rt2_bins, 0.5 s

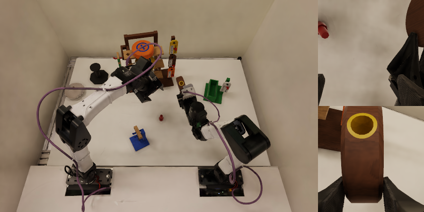R 385 -145 158, 98 22 -4, 22 -94 25, 34. L 338 4 221, 46 -29 -84, 44 -75 50, 72. Camera -166 -8 964, 50 -1 -86, 0 -100 1

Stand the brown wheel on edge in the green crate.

0 146 84 134 147 133 97 255 128 128 129 128 128 128 32
